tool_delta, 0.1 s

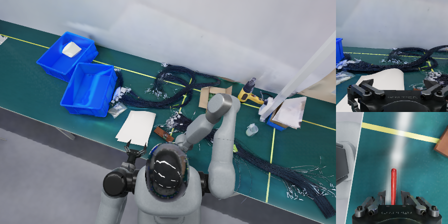R 73 1368 357, 0 100 0, 16 0 99, 30. L -209 1230 430, 20 24 95, 98 -1 -21, 102. Camera 1398, -1 89 46, 100 1 0

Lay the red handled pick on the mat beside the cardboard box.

R500501509500500501501
